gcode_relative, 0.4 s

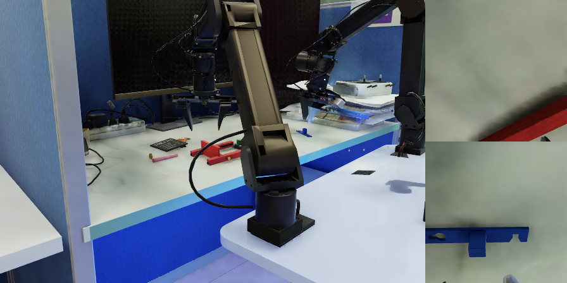R 304 -264 60, 11 23 -97, -87 49 2, 31. L 395 98 67, 6 -6 -100, -72 -69 0, 71. Camera -294 702 267, 71 -65 -26, -68 -74 0

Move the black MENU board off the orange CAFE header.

T1 G91 G1 X0.0 Y0.0 Z0.0 A0.0 B0.0 C0.0 S29.8
T2 G91 G1 X58.4 Y51.8 Z-2.6 A-5.6 B0.1 C33.2 S86.8
